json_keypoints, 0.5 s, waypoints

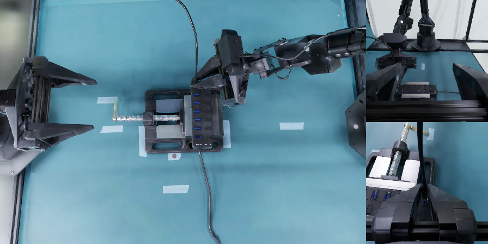R 104 -14 93, -9 86 -51, 99 12 3, 7. L -2 177 296, 0 -100 -4, -100 0 2, 70. Camera -149 -3 799, 22 4 -98, -1 -100 -4
{"right": {"points": [115.4, -116.6, 153.4, 91.1, -15.3, 92.3, 117.8, -12.1, 93.0]}, "left": {"points": [-1.8, 297.1, 300.5, -46.7, 177.1, 297.0, 43.7, 177.4, 295.2]}}

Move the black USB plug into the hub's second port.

{"right": {"points": [36.4, -122.8, 152.4, 21.9, -15.2, 100.3, 41.9, -14.4, 100.2]}, "left": {"points": [-1.8, 297.1, 300.6, -46.7, 177.1, 297.2, 43.7, 177.3, 295.4]}}
